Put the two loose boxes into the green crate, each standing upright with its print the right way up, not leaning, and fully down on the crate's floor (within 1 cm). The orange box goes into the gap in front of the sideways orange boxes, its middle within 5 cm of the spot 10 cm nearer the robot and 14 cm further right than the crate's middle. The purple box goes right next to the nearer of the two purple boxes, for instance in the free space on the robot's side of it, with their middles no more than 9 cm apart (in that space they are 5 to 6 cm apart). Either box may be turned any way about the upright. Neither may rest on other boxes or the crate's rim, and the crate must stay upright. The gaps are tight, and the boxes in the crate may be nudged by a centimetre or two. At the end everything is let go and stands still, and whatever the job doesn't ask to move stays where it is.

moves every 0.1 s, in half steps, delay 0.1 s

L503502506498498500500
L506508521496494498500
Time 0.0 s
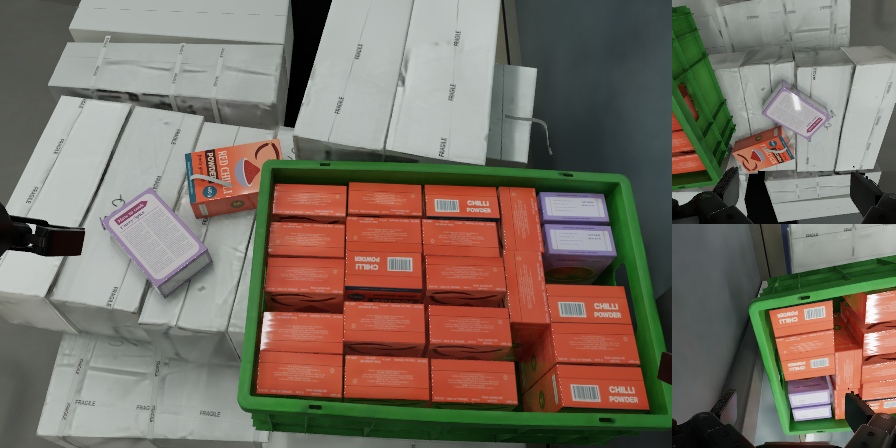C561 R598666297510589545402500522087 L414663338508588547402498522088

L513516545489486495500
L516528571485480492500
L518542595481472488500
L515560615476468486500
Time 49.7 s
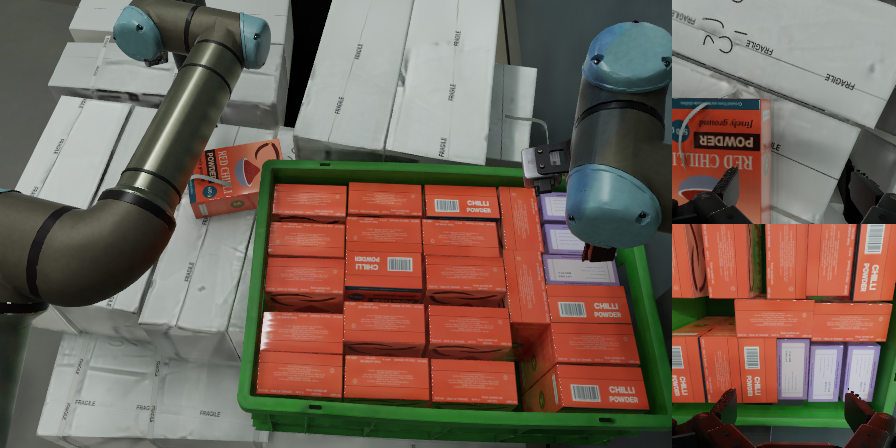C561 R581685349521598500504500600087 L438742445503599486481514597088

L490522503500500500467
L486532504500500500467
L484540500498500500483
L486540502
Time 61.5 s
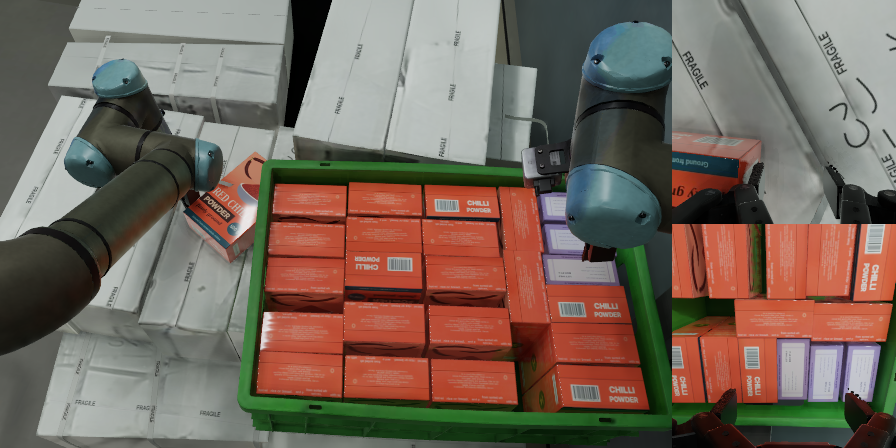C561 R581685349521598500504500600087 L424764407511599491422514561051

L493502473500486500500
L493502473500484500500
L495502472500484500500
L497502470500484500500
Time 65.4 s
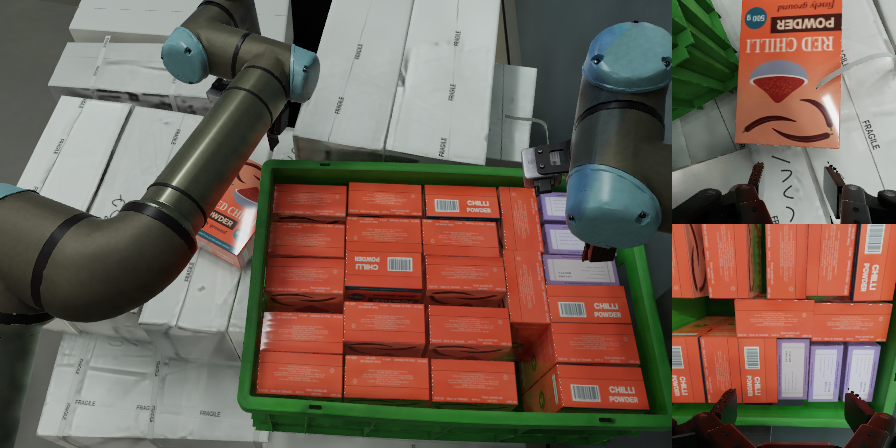C561 R581685349521598500504500600087 L464743429508598480413517547051

L500506500
L500506500
L500506498
L500504498
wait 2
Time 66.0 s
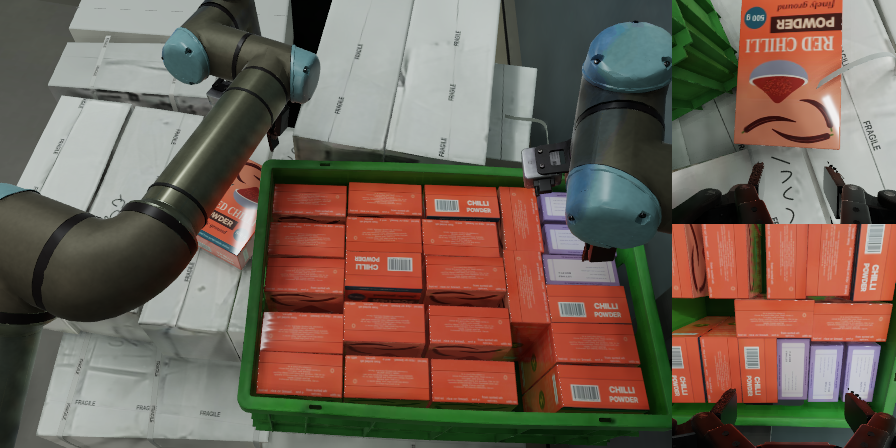C561 R581685349521598500504500600087 L464744429508597479413517547051

hold
R488500499496502502500 L502512500
R476500499492504505500 L502524500
R466500498491506507500 L502534500
R464500498491506507500 L502536500
R466500498491508507500 L502536500
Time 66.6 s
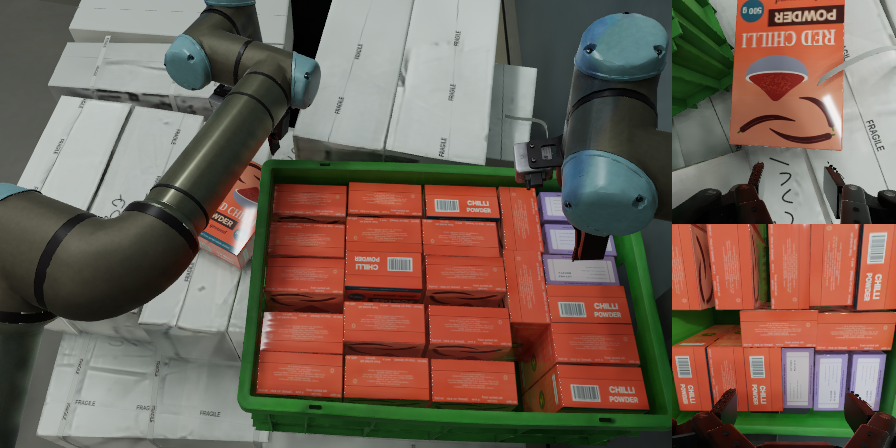C561 R577685348517598494507505600087 L464748429508598479413517547051

R466500498489506507500 L504534500
R466502498489506507500 L502532500
R466502498489506507500 L502534500
R466500498491508507500 L500534500
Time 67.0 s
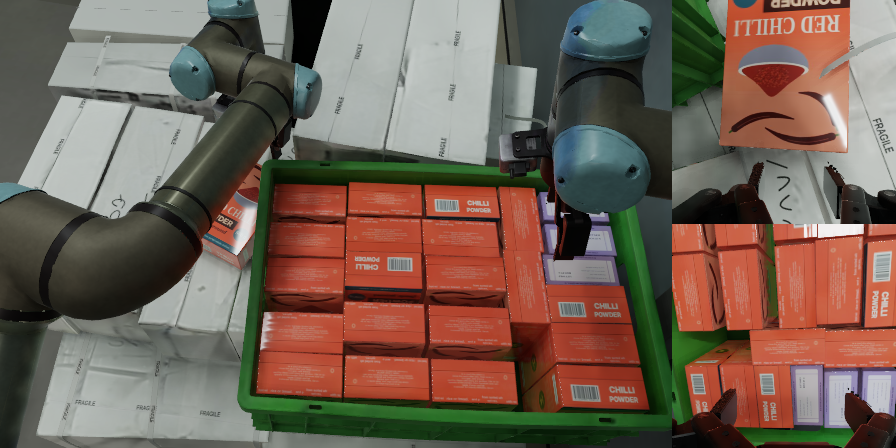C561 R571685348513598487511512599087 L465754429508598479413517547051

R468500497491508507500 L500532498
R468500497491506507500 L500532498
R468500497489506507500 L500534498
R466500498489506507500 L500536500
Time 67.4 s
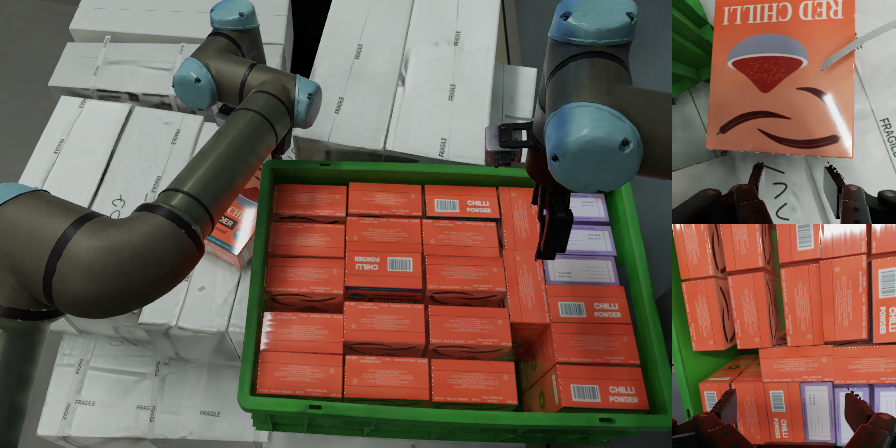C561 R565685347508598480514519597087 L465760429508598479413517547051

R468500499491506507500 L500530500
R468502499491506507500 L495518490
R468500499491506507500 L488506479
R466500498489508507500 L483500470
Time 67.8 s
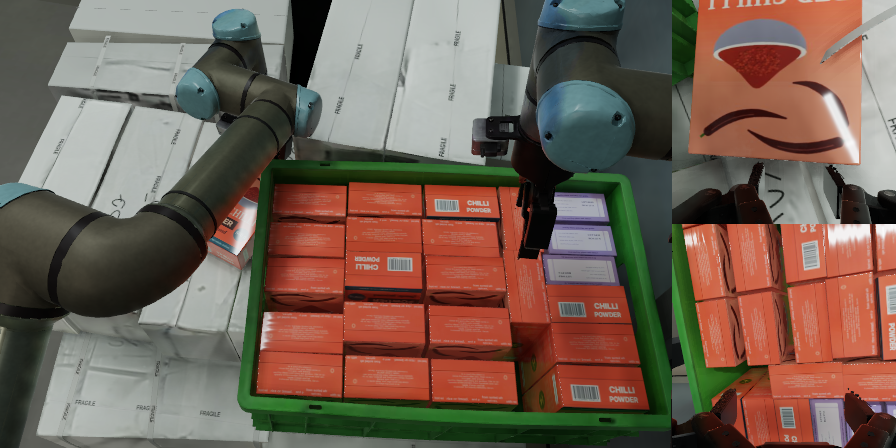C561 R560685347502596474517525595087 L464765427508597479413517547051

R466500498491506507500 L483492474
R478500498494504505500 L488494481
R478500498494504505500 L488494483
R474500499492506505500 L486494479
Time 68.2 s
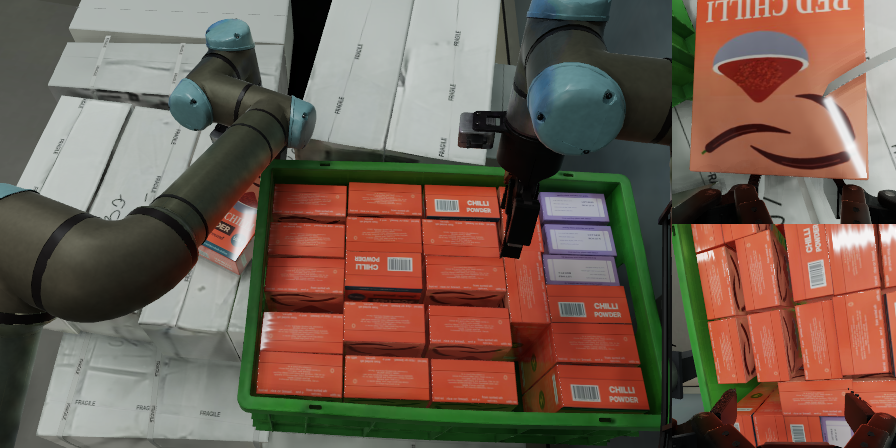C561 R555685346498595470519530593087 L462765423508597479413517547051

R466500498489508507500 L481494472
R464500498489506507500 L479494472
R466500498489506507500 L479494472
R464500498489506507500 L479494472
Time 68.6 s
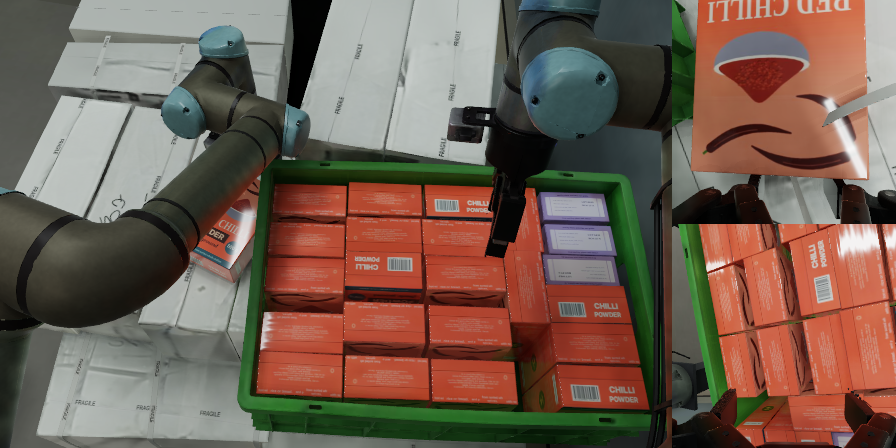C561 R549685346493593463522537590087 L459764418508597479413517547051

R478502498492504505500 L486494483
R478500498492504505500 L486494483
R476500499493506507500 L486496481
R466500498491508507500 L481496472
